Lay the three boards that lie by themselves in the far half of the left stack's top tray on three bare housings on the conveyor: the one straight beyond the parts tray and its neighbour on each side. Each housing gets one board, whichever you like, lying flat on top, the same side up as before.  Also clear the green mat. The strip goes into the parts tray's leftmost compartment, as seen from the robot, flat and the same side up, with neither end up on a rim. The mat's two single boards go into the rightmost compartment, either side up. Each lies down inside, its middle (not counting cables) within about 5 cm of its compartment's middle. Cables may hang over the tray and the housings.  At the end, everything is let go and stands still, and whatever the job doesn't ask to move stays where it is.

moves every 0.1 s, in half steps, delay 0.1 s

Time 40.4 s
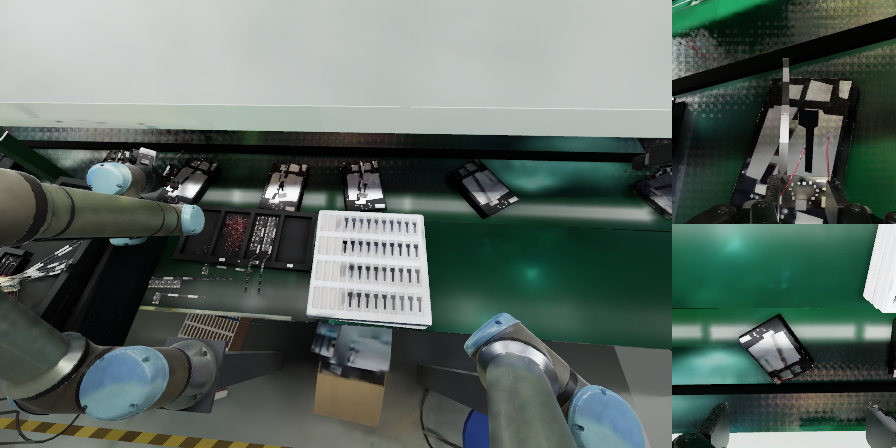C564 R625587317503589546400499507088 L349680385476578558593536490033

L465594576505494502490
L474586552490496498490
L481584535478498495490
L492578511460498490490
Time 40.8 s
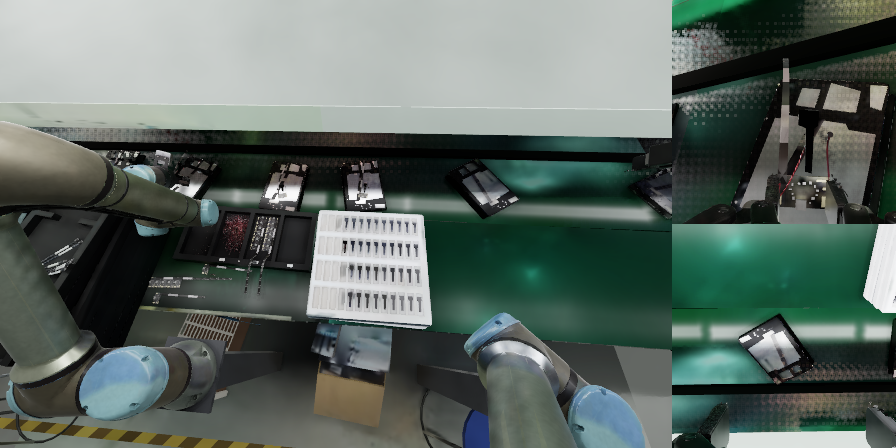C564 R625587317503589546400499507088 L343697398473578557593537494033

L498576496451498486490
L503566488439498474490
L502554490431498462490
L502542490438500463490
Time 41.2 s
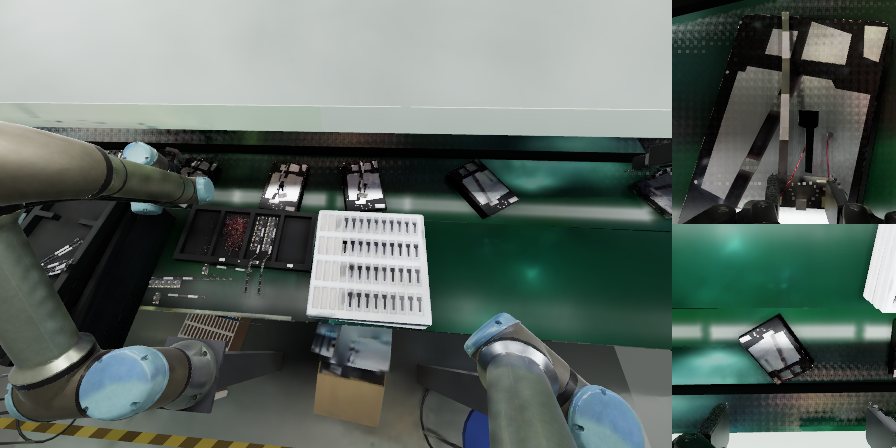C564 R625587317503589546400499507088 L342711398483595527597521485033

L502532490450500469490
L502518495474500483490
L499508498490500494490
hold
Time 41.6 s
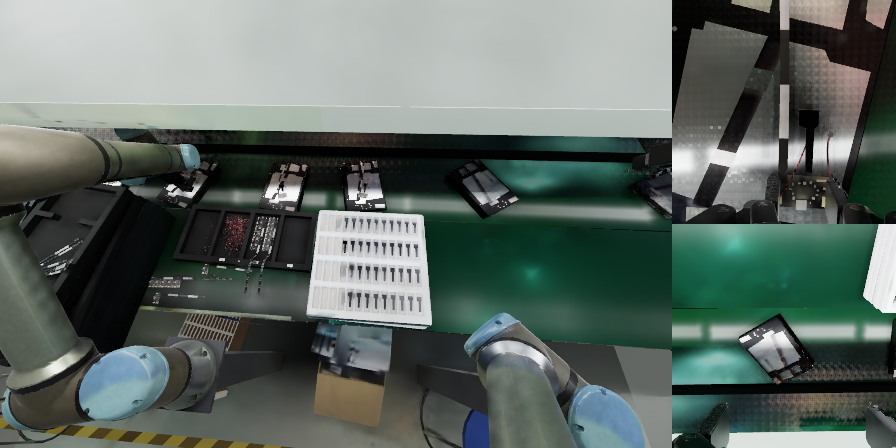C564 R625587317503589546400499507088 L343716397500600500598500482033

L500502496
hold
hold
hold
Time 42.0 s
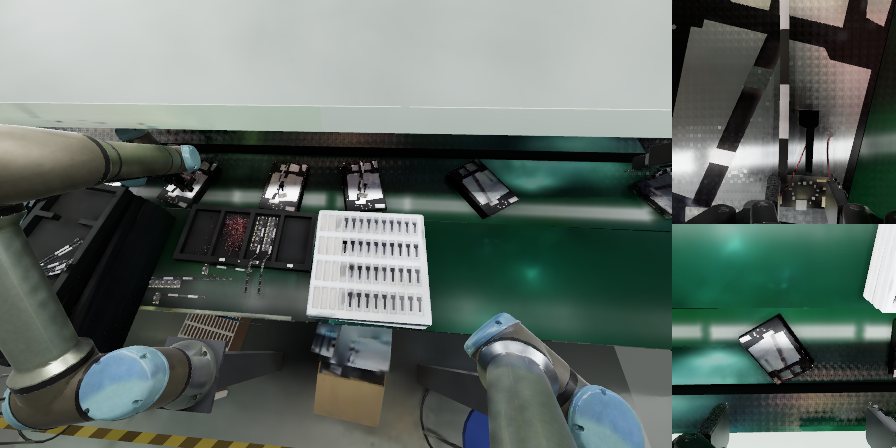C564 R625587317503589546400499507088 L343716397500600500598500482033

hold
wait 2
L501498502500500500516
L501498502500500500516
L503482496520500510516
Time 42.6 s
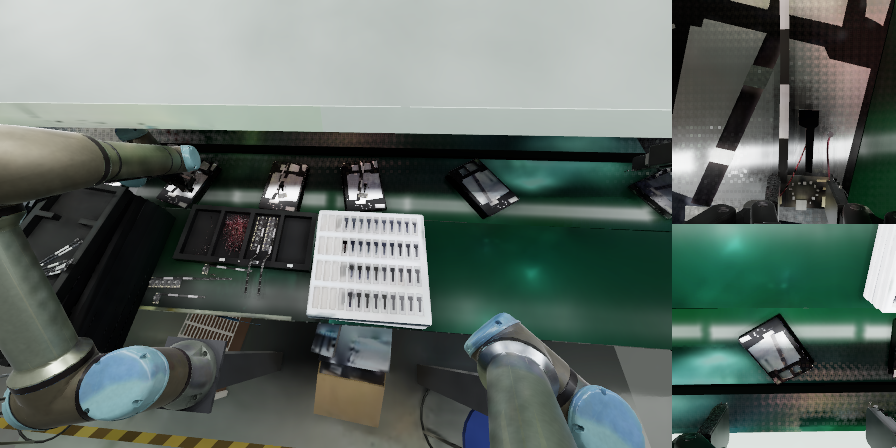C564 R625587317503589546400499507088 L343716396500600500598500482038

L505464496542500522506
L518440474564504536500
L517454476547504529500
L525446464552506530500
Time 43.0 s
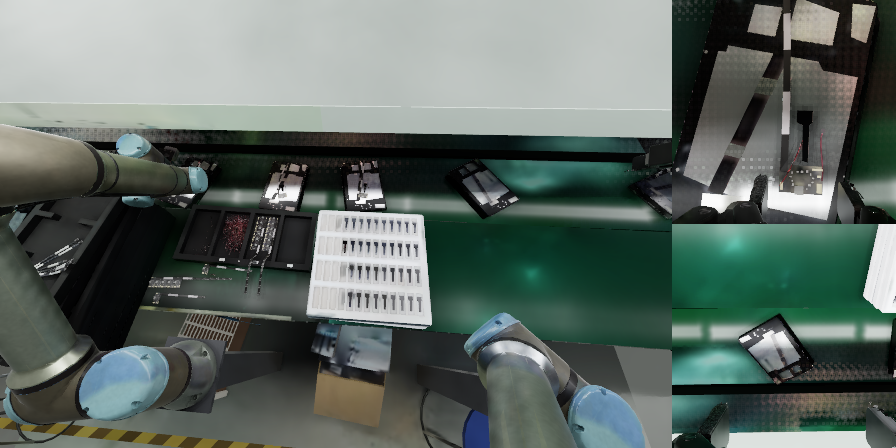C564 R625587317503589546400499507088 L344709394485595526597520483049

L516464477536502520500
L530430448524516517500
L535404439502526513500
L542390416492540511500
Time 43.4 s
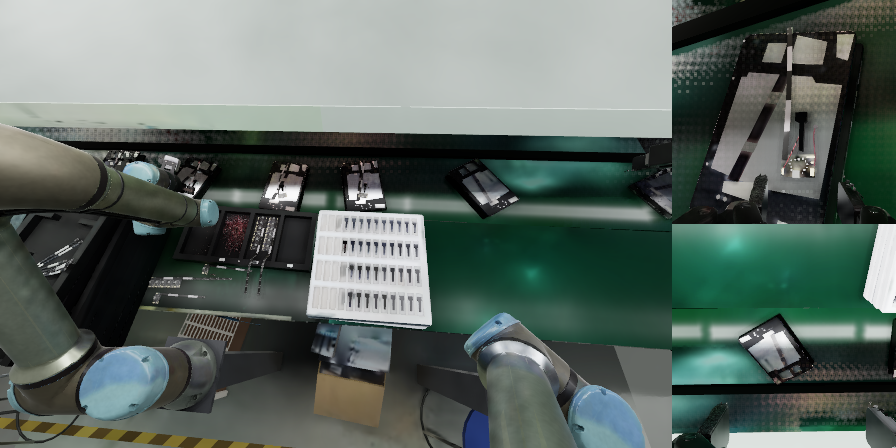C564 R625587317503589546400499507088 L349699387476585546592535483049

L535406415486544507500
L525440390477554507500
L518460365475560512500
L510494345467568514500
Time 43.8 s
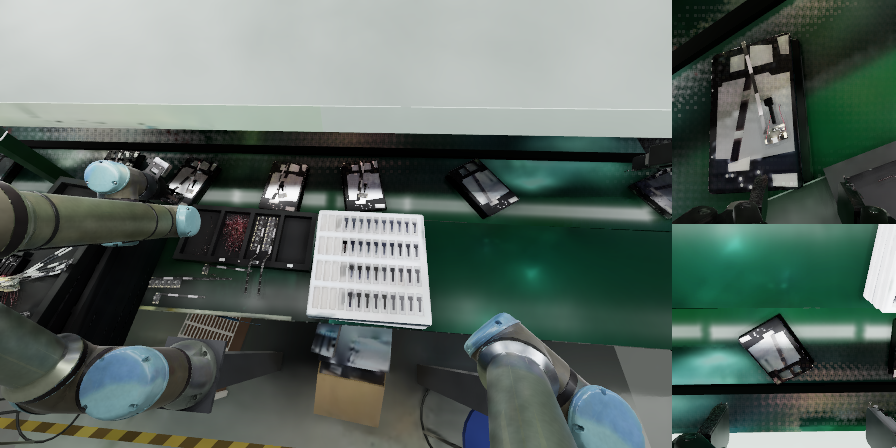C564 R625587317503589546400499507088 L355683369485589543580537452049

L505508343460570514500
L498526343452572512500
L495532345450570511500
L489540346452566505500
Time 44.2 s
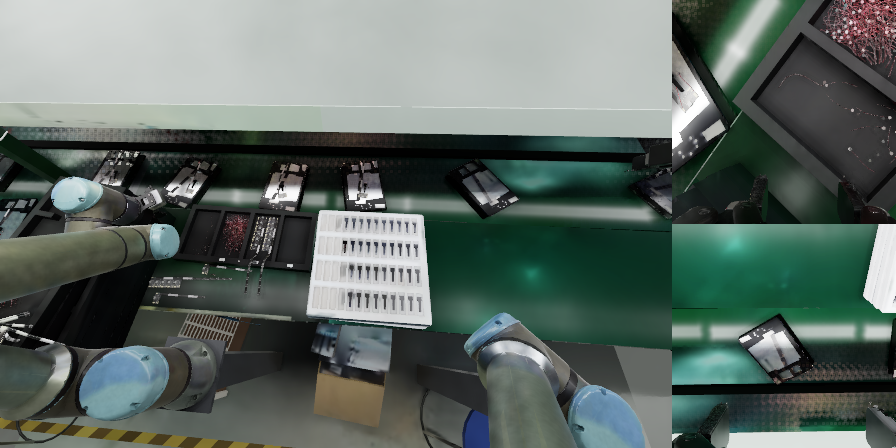C564 R625587317503589546400499507088 L356685340493597523546524415049

L485544348457560503500
L473548351471550500500
L466552354484542499500
L453556369493532499500
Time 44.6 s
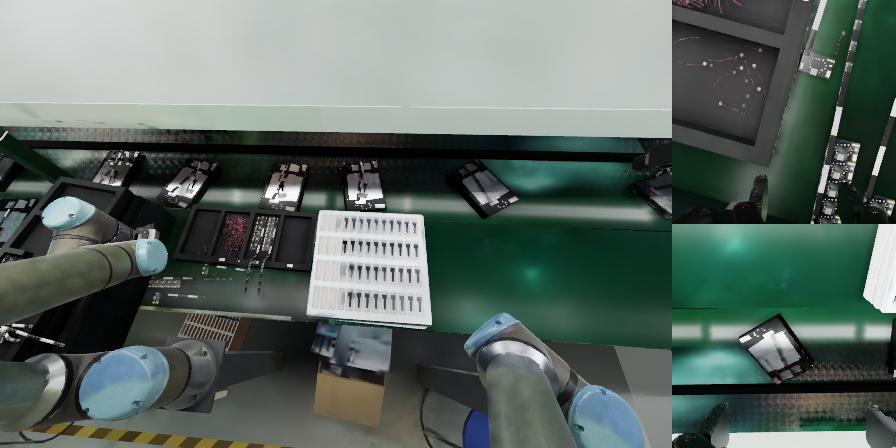C564 R625587317503589546400499507088 L352693312495600502511502401049

L448560381497528499500
L450552413498518501500
L458542436498514501500
L477522471
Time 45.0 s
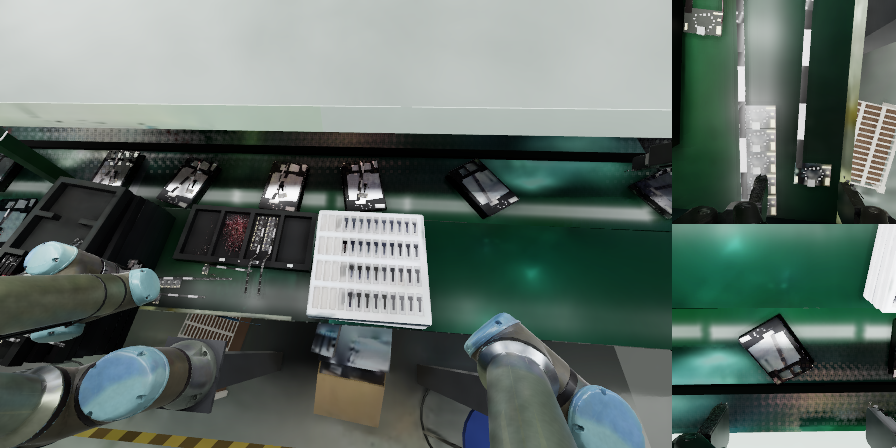C564 R625587317503589546400499507088 L343703293495600501495500400049

L490510485
hold
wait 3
L499520498
L499536498
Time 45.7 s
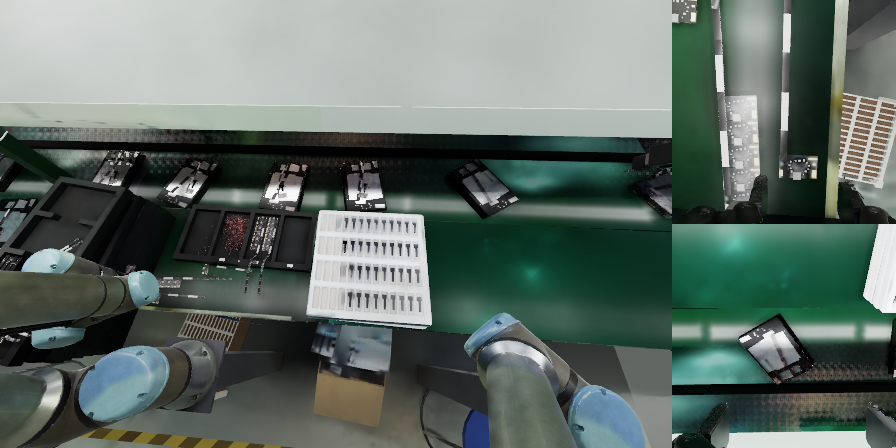C564 R625587317503589546400499507088 L341705290495600500493500400049

L498558496
L496566497
L498558496
L499542498
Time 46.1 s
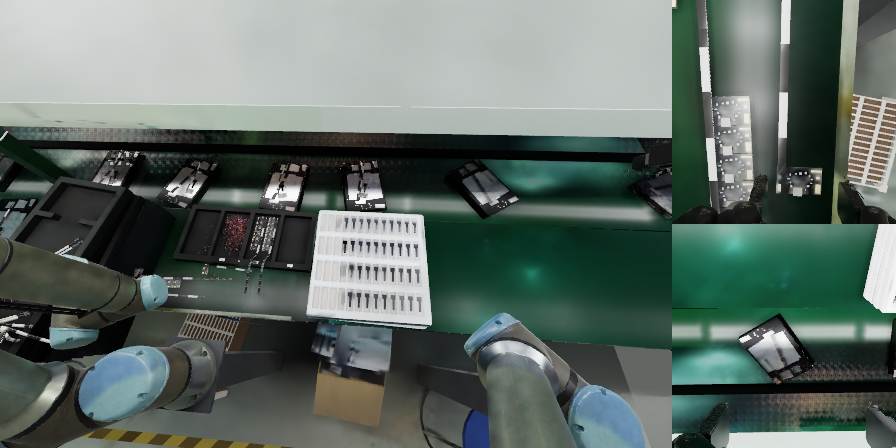C564 R625587317503589546400499507088 L341715290495600500493500400049

L498524501
L498518501
L498508501
hold
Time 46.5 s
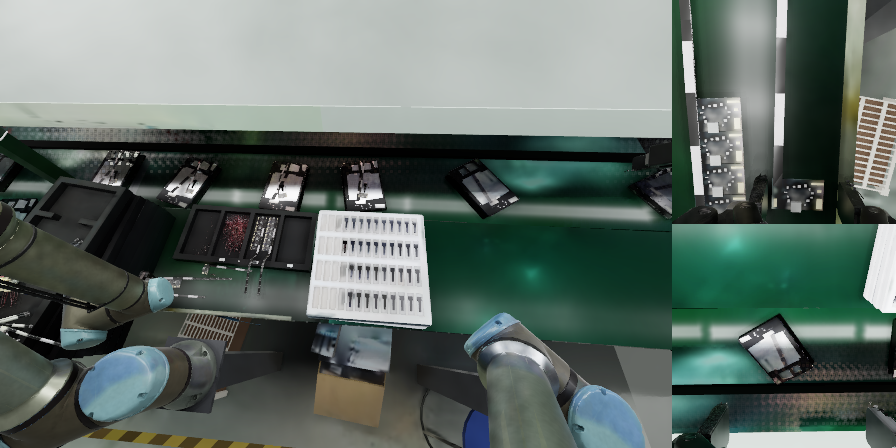C564 R625587317503589546400499507088 L341719289495600500493500400049

hold
hold
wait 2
L500500500500500500474
L500500500500500500474
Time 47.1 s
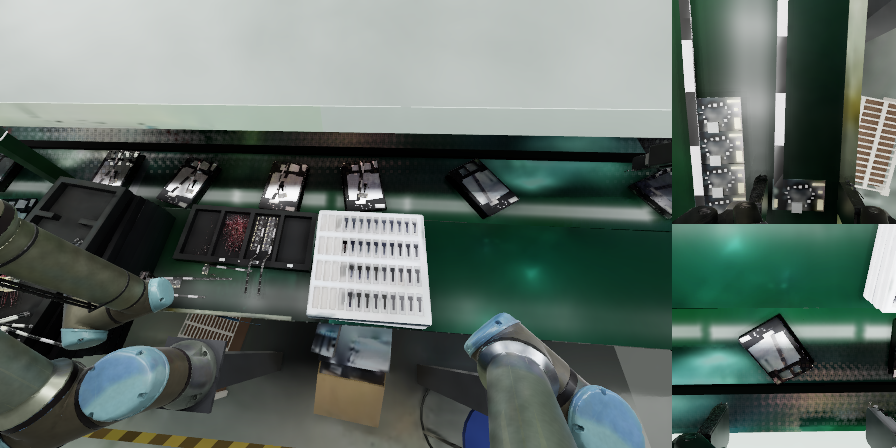C564 R625587317503589546400499507088 L341719290495600500493500400048

L500500500500500500477
L500500500500500500491
L500500500500500500491
L500500500500500500491
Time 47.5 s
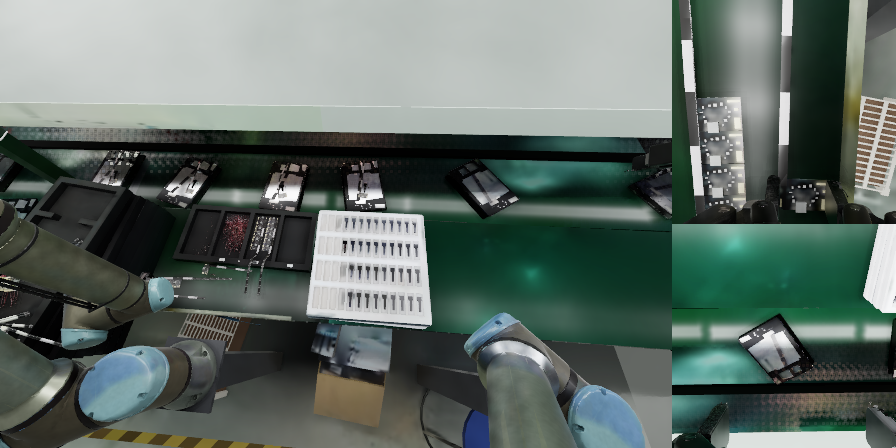C564 R625587317503589546400499507088 L341719290495600500493500400032

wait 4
L500486500
L502470499
L507434501
L513412498
L520384499
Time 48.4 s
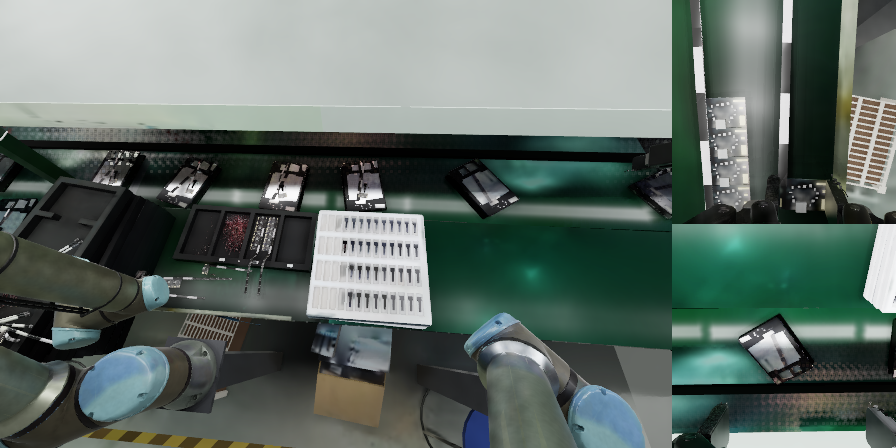C564 R625587317503589546400499507088 L341712290495600500493499400032

L526372499
L527382500
L523398502
L513446500
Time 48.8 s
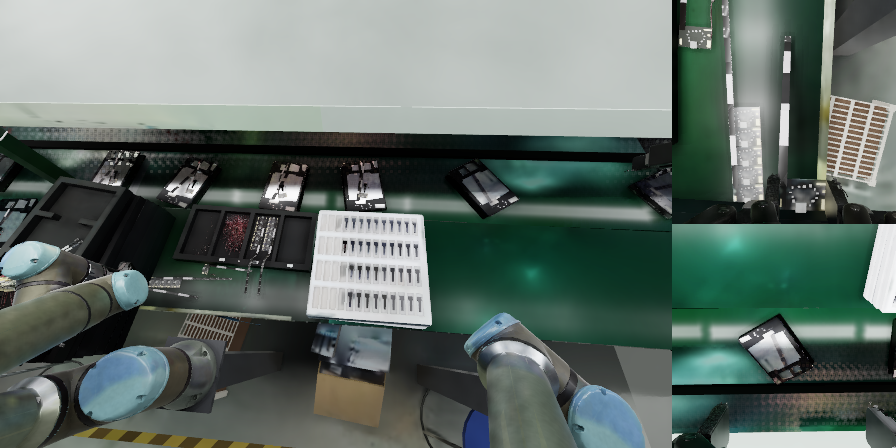C564 R625587317503589546400499507088 L346691289495600500493499400032

L505474502
hold
hold
hold
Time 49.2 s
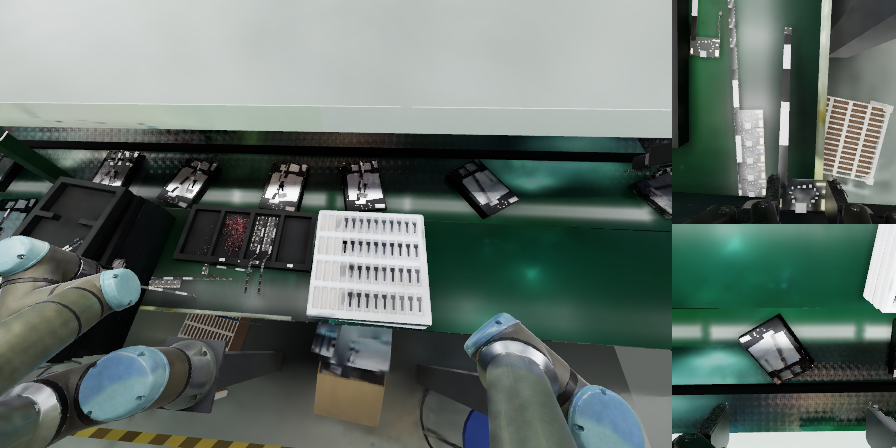C564 R625587317503589546400499507088 L347686289495600500493499400032

hold
hold
hold
hold
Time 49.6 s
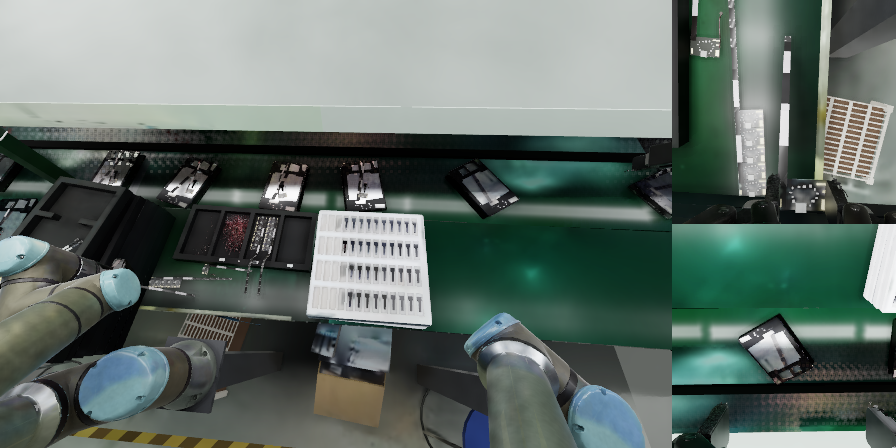C564 R625587317503589546400499507088 L347686289495600500493500400032

hold
hold
hold
hold
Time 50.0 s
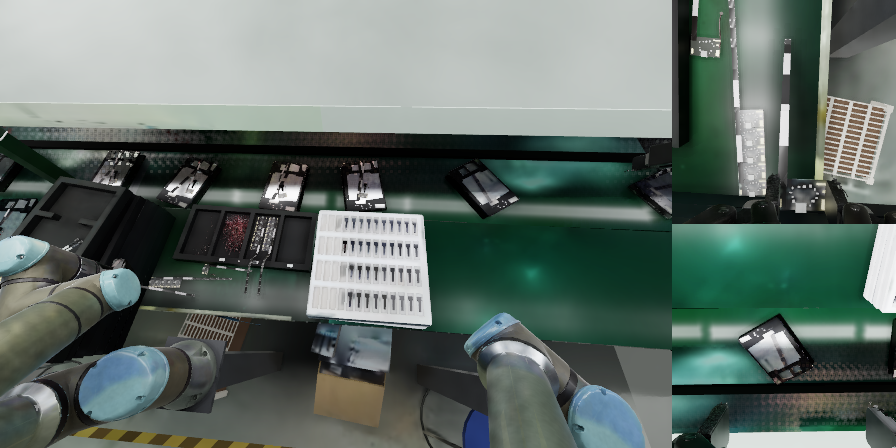C564 R625587317503589546400499507088 L347686289495600500493500400032

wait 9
L522496505
L545490512501500497490
L585484524501504497490
L606482531503508496490
L630484540502518499490
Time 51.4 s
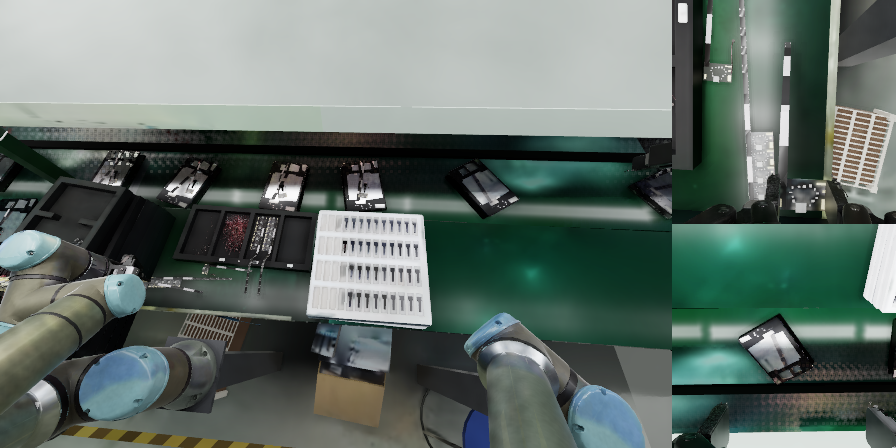C564 R625587317503589546400499507088 L357683293496600501491500400032

L635486542501522497490
L641490546499542498490
L640490546501556497490
L640492551502578499490
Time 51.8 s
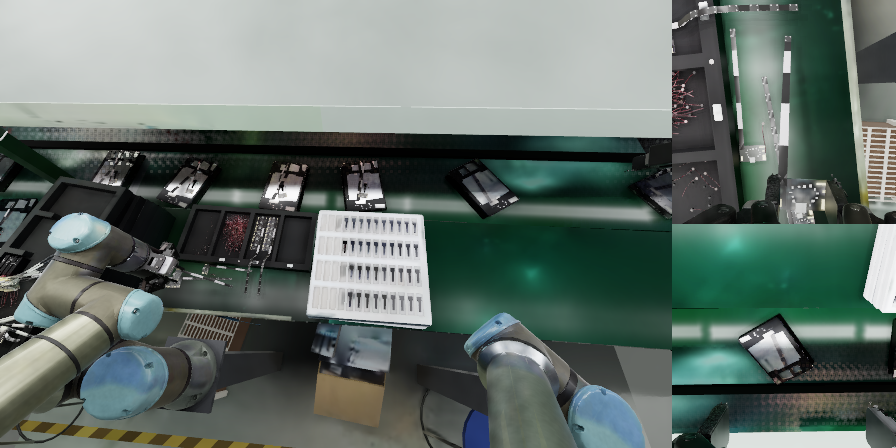C564 R625587317503589546400499507088 L382681301498600502472501404032

L640494551501588502490
L640496551501600502490
L640496551501604502490
L640498551501604502490
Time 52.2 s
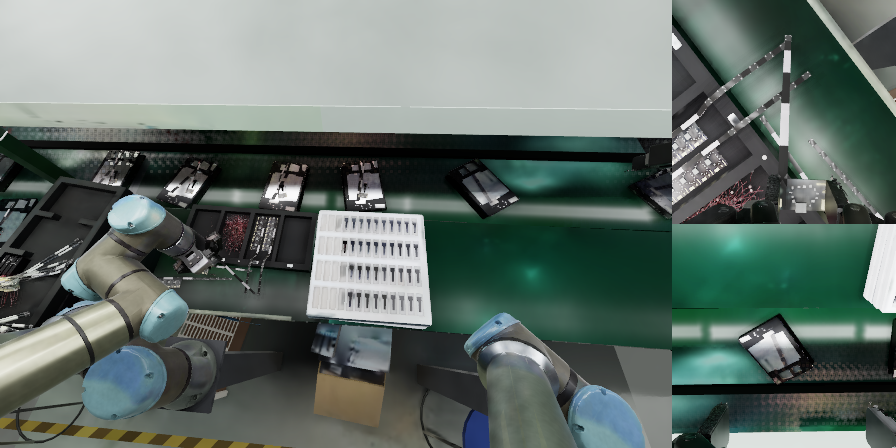C564 R625587317503589546400499507088 L408679310499600504424502435032

L640498551500600504490
L638498552500586504490
L638498552501576502490
L627516557501550502490
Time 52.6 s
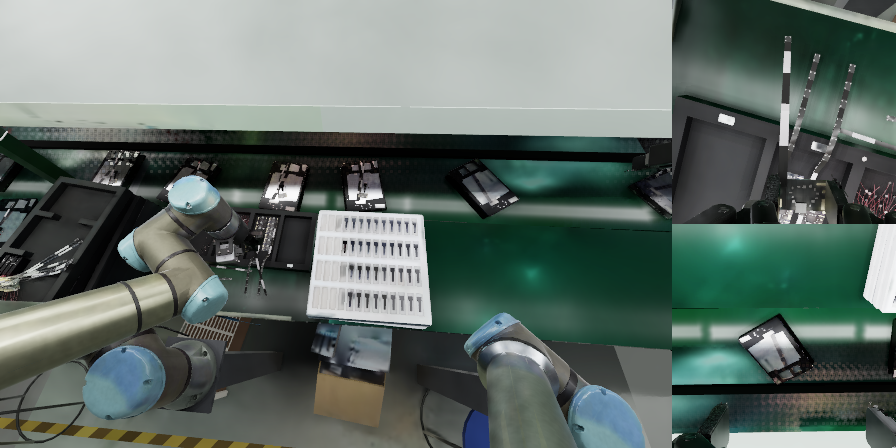C564 R625587317503589546400499507088 L434679320500600504401500490032

L617532564500534500490
L586566574499514503490
L562586579500506500490
L529606579
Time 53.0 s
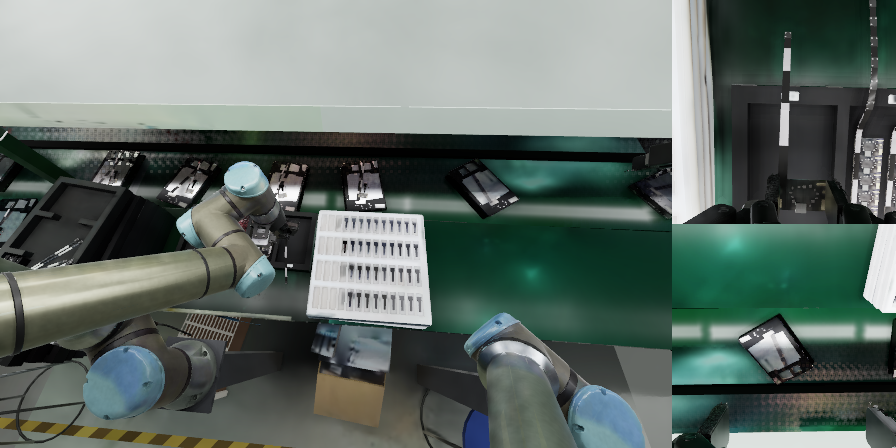C564 R625587317503589546400499507088 L454686332500600504401500510032

L515608577
L504594560
L503574543
L501550526
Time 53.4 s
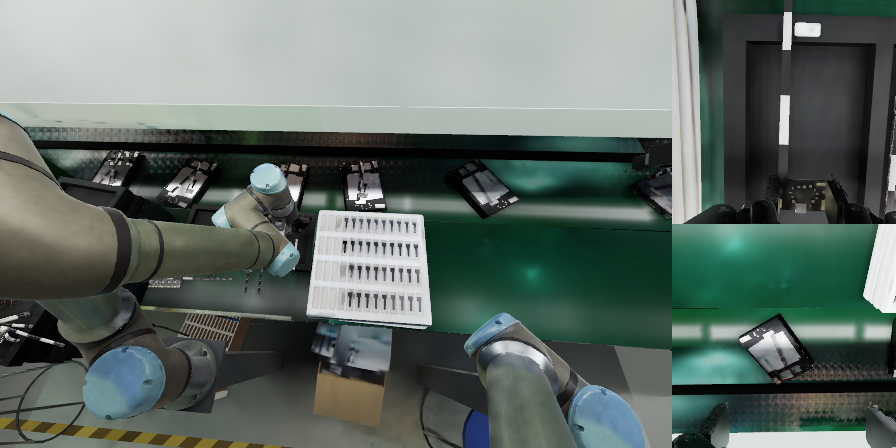C564 R625587317503589546400499507088 L457704345500600505401500510032

L500542518
L501536511
L499538507
L499536503
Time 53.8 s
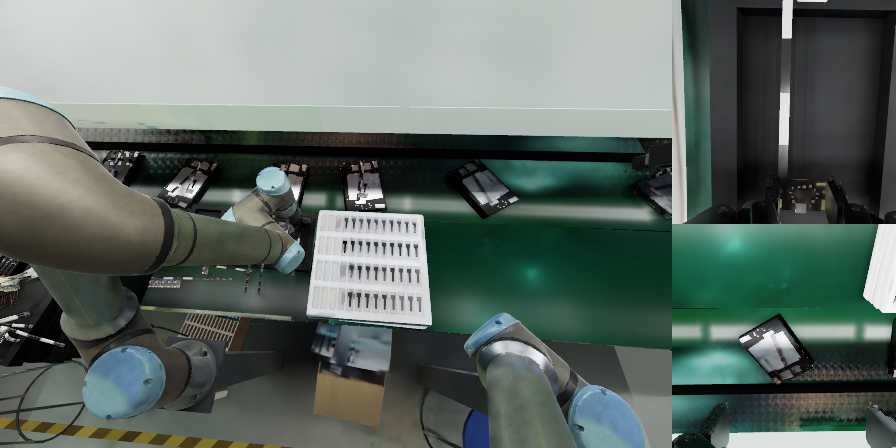C564 R625587317503589546400499507088 L457711349500600505401500510032

L498534501
L497520499
L497510499
hold
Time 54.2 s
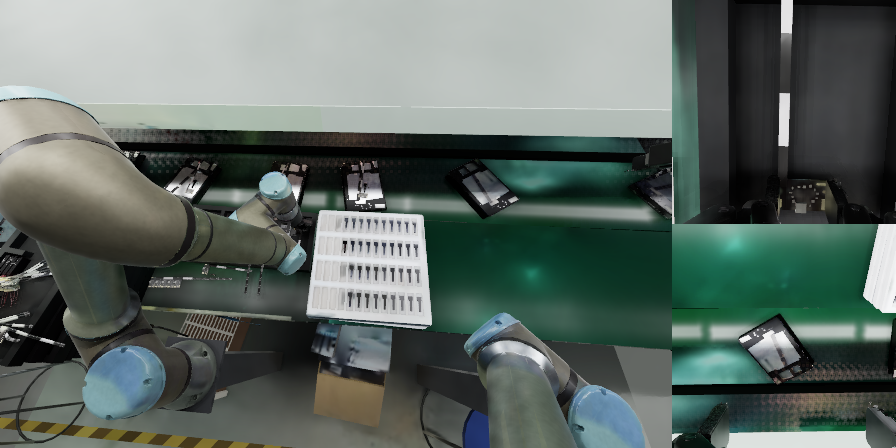C564 R625587317503589546400499507088 L457716349500600505401500510032

hold
L499502498498500501515
L499500498498500501515
L500478500500500500515
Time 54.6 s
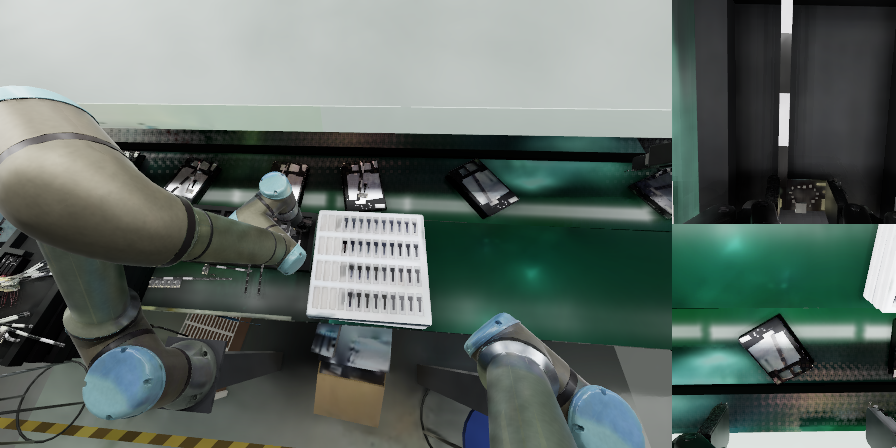C564 R625587317503589546400499507088 L457716349500600504401500510038

L500454500
L489434496
L480432492
L441440475498500501500
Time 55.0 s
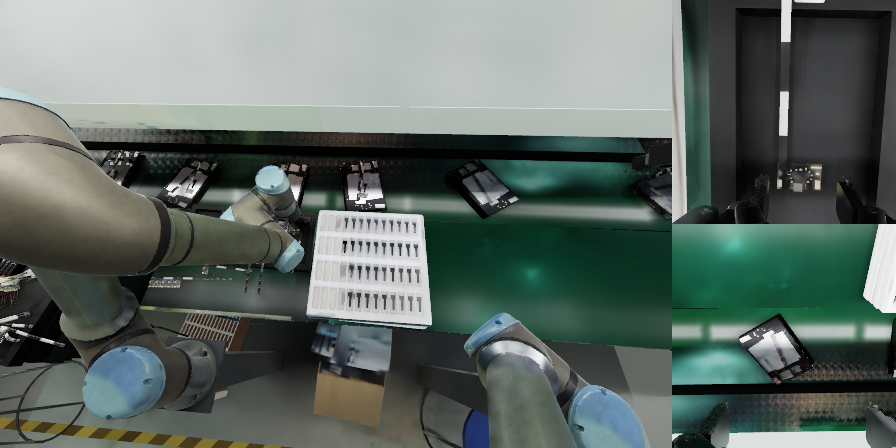C564 R625587317503589546400499507088 L456708348500600505401500510047

L411450463
L378468448496500500500
L370478445
L362488439
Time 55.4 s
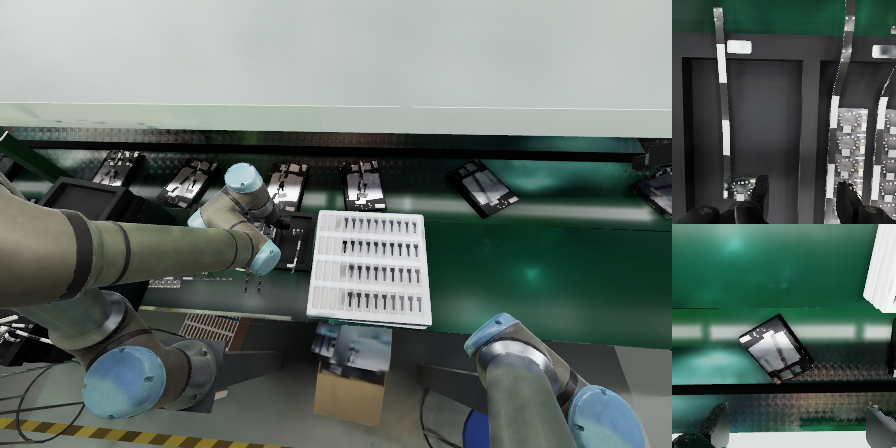C564 R625587317503589546400499507088 L439700341500600503401500510047

L363492441500502500500
L363500441
L362506442498504501500
L362512439
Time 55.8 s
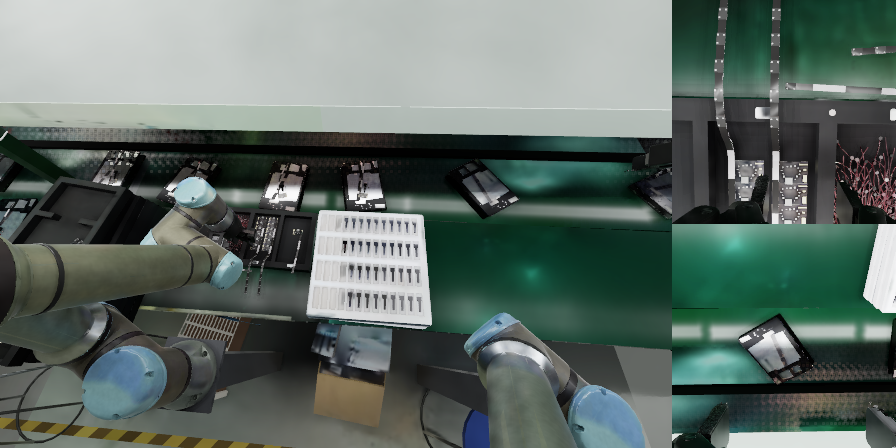C564 R625587317503589546400499507088 L414699330500600502401500511047

L363514441498504501500
L370518442
L378520448497502499500
L404518457
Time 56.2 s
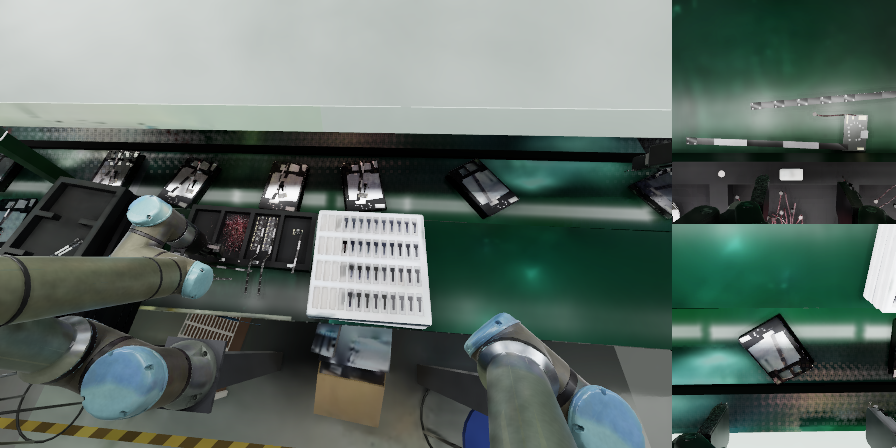C564 R625587317503589546400499507088 L389702320500600501401500513047

L426514466497502499500
L465508483
L485504492
hold
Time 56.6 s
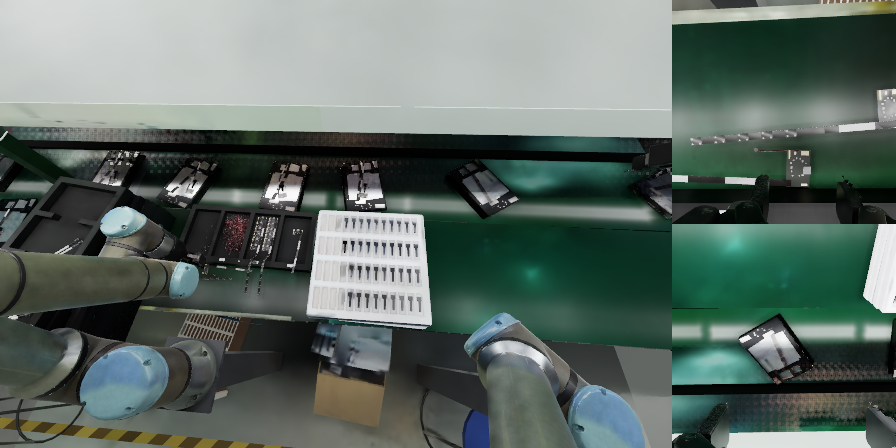C564 R625587317503589546400499507088 L377704315500600500401500514047

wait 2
L500518500
L500536500
L499558498
L501566497
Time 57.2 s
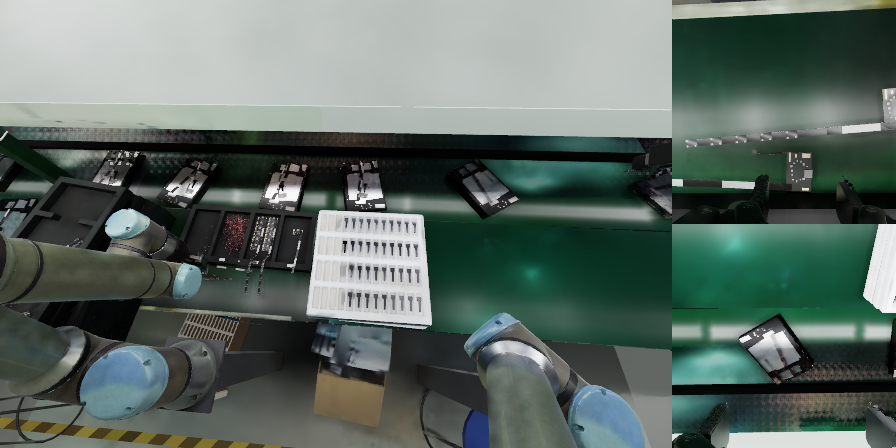C564 R625587317503589546400499507088 L377709315500600500401500514047

L501558497
L501542497
L499524498
L500516500
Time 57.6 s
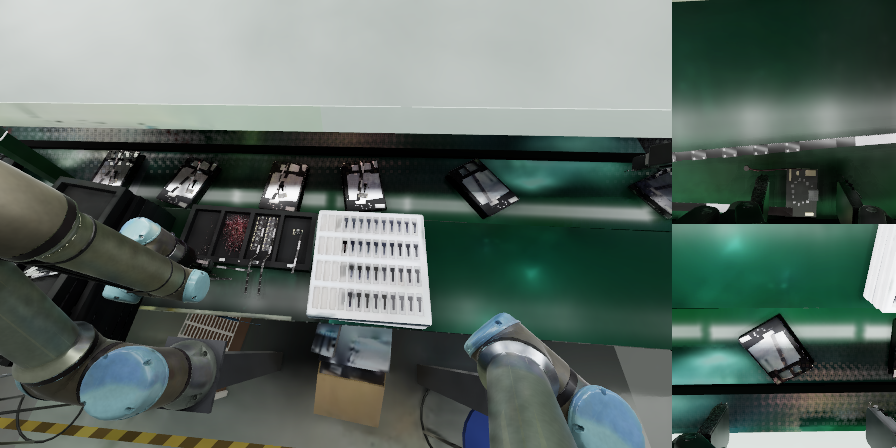C564 R625587317503589546400499507088 L377718314500600500401500514047

L500508500
hold
hold
hold
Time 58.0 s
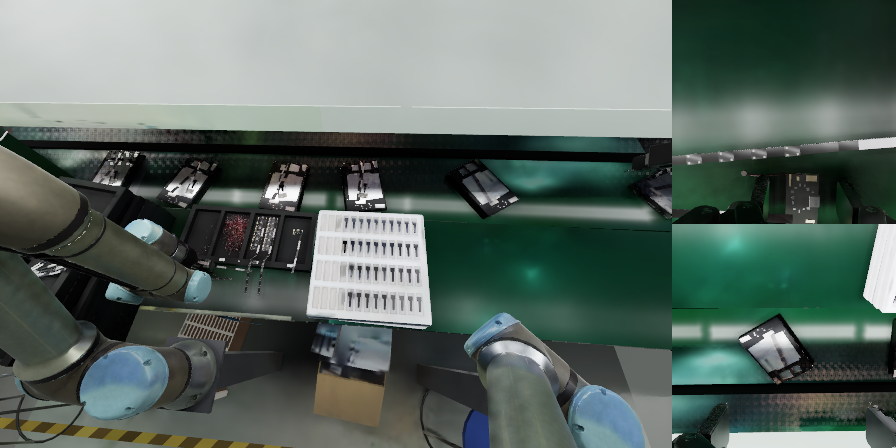C564 R625587317503589546400499507088 L377720314500600500401500514047

hold
L501500502500500500464
L501500502500500500464
L500500500500500500467
L500500500500500500484
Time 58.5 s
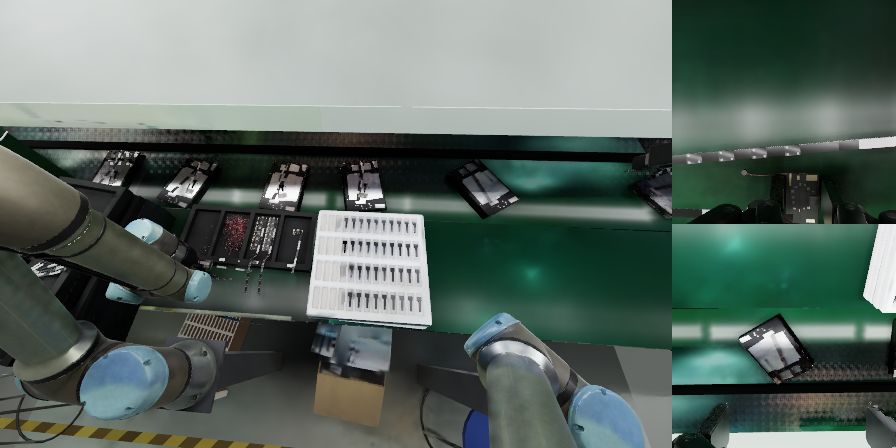C564 R625587317503589546400499507088 L377720314500600500401500514024

L500500500500500500491
L500500500500500500491
L500500500500500500491
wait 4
L499486498
L499472494
L498436492
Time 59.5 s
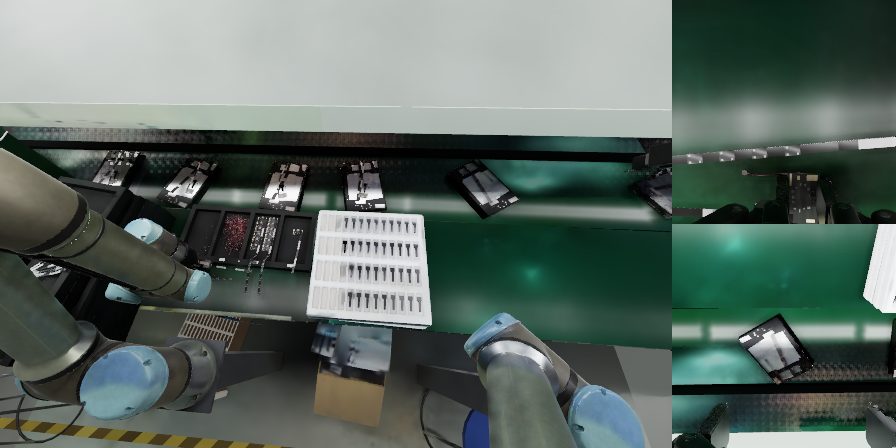C564 R625587317503589546400499507088 L377718314500600500401500514021

L499414489
L500382496
L501372497
L500378504
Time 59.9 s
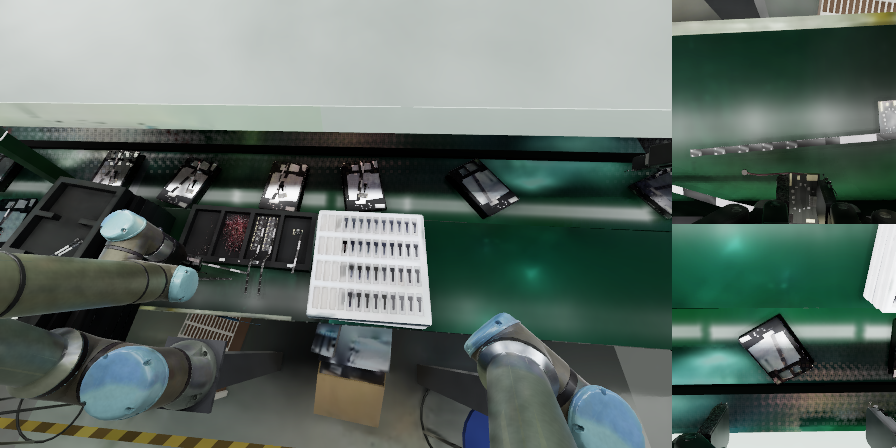C564 R625587317503589546400499507088 L377702312500600499401500514021

L501398502
L501442502
L501474502
hold
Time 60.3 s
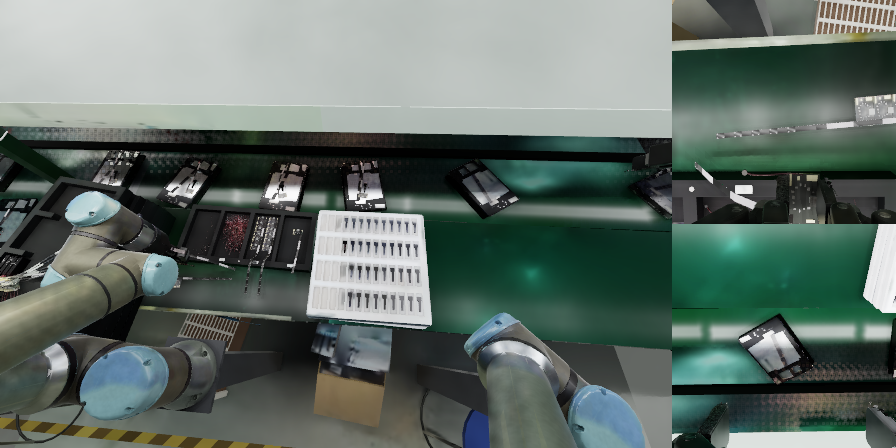C564 R625587317503589546400499507088 L377686312500600500401500514021

hold
hold
hold
hold
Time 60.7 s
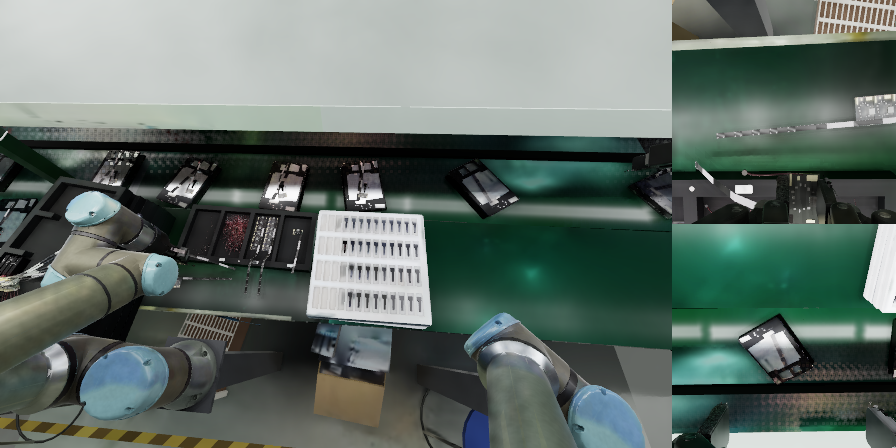C564 R625587317503589546400499507088 L377686313500600500401500514021

hold
hold
hold
hold
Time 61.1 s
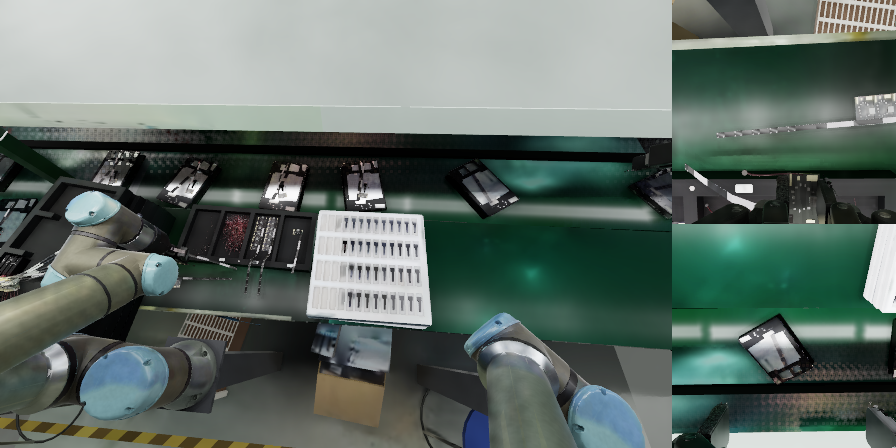C564 R625587317503589546400499507088 L377686313500600500401500514021

hold
hold
hold
hold
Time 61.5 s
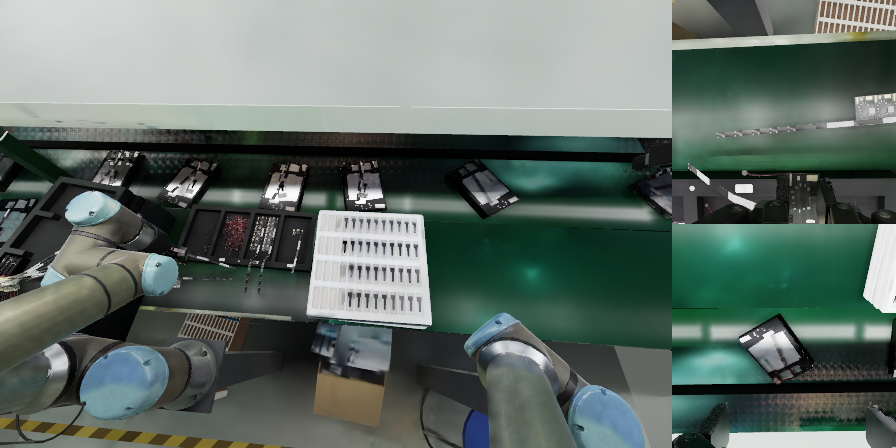C564 R625587317503589546400499507088 L377686313500600500401500514021

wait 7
L523498502500524500490
L546496504500548500490
L582492505500582500490
L599490504500598500490
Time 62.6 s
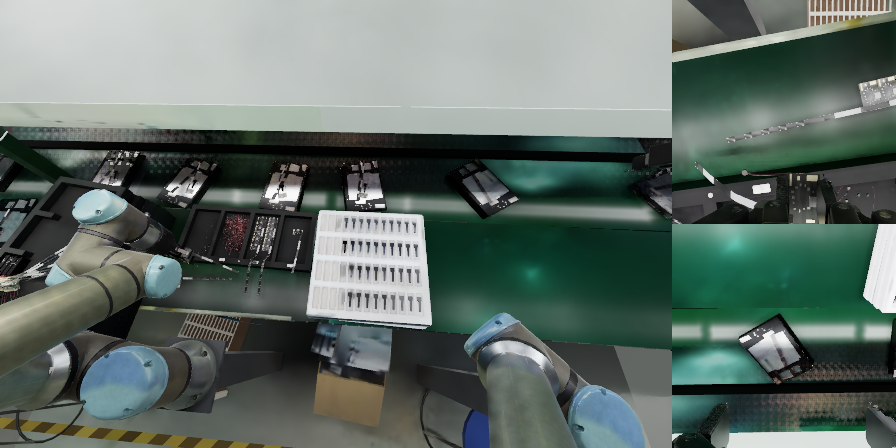C564 R625587317503589546400499507088 L382685314500600500406500533021

L617488504501610502490
L622488506501610502490
L635486509500608500490
L642484510500606500490
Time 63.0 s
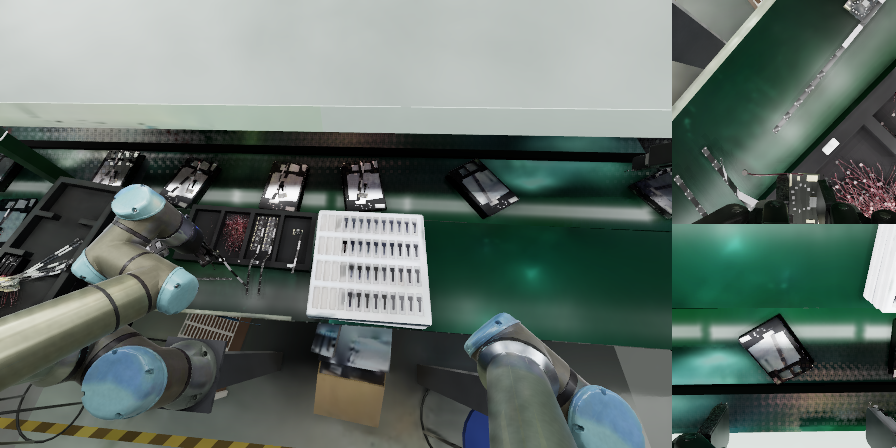C564 R625587317503589546400499507088 L404683315500600500448500585021

L648486509498590501490
L648486509501576502490
L639500518500548500490
L630514527500532500490
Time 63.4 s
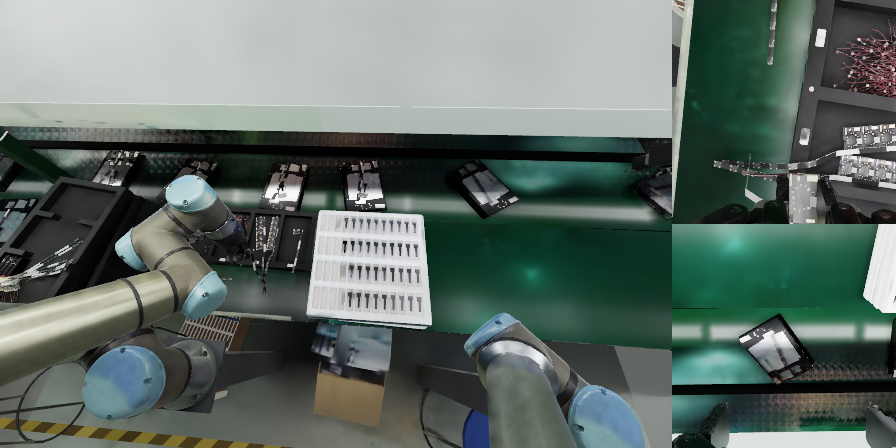C564 R625587317503589546400499507088 L431680317500600500501500600021

L598550547498512501490
L572574559
L536600571
L521608576
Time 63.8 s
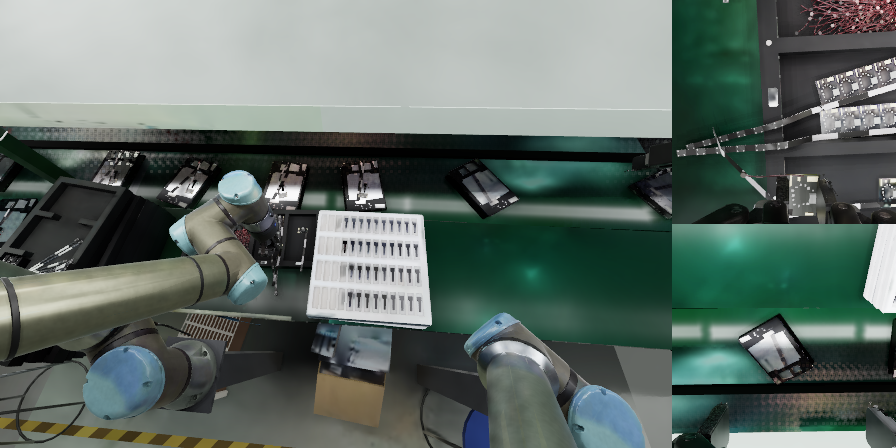C564 R625587317503589546400499507088 L448690326500600500510500599021

L506596564
L503580547
L502554528
L501544520
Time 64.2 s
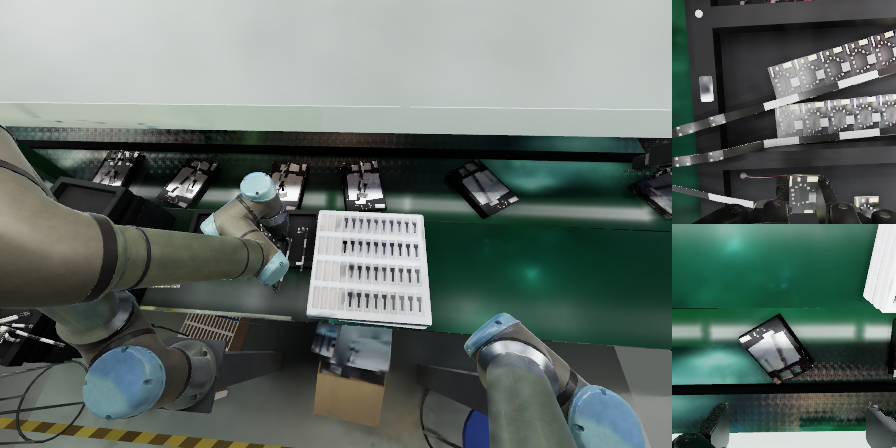C564 R625587317503589546400499507088 L450706337500600500510500599021

L501534511
L499536507
L501534502
L500532500
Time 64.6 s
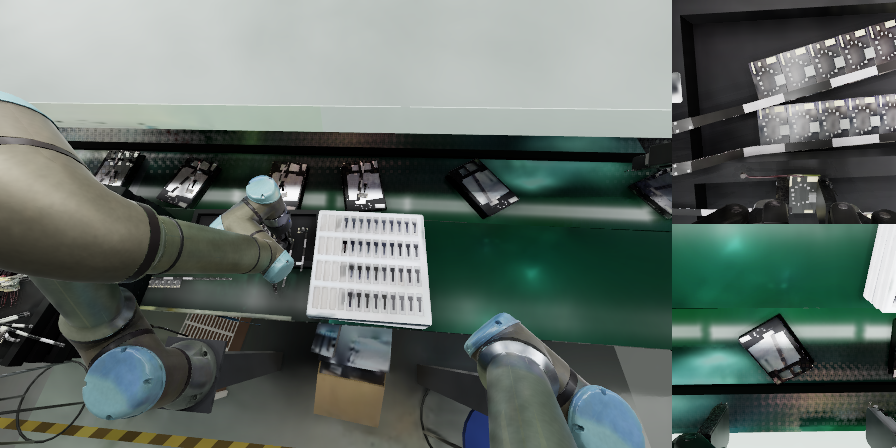C564 R625587317503589546400499507088 L450713339500600500510500599021

L499522498
L500500500
L500500500
L498492501
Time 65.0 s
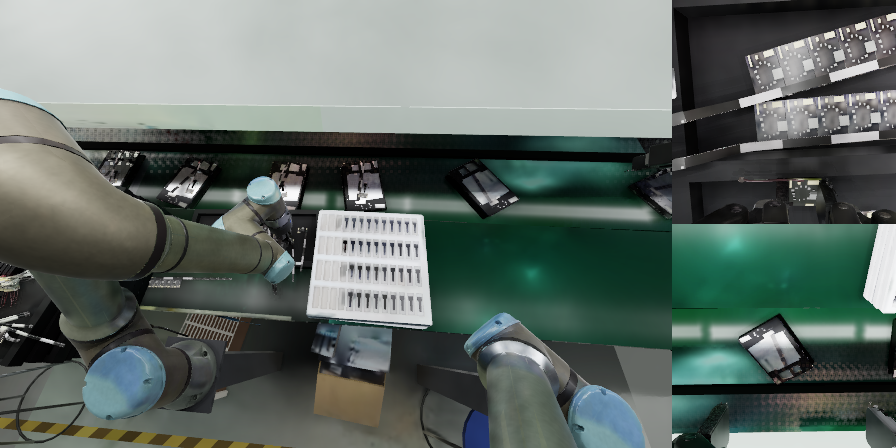C564 R625587317503589546400499507088 L451713339500600500510500599021

L500496500
L499492498
hold
hold
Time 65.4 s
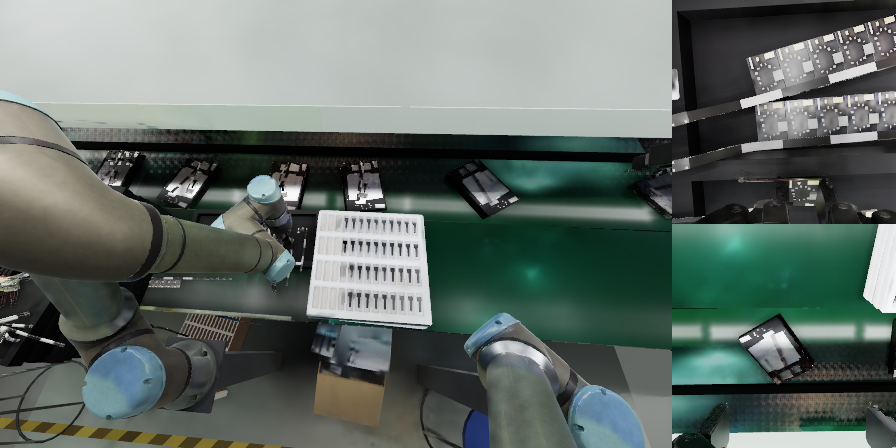C564 R625587317503589546400499507088 L451713339500600500510500599021

hold
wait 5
L512500501500498482490
L521498501498496468490
L526504503498494459490
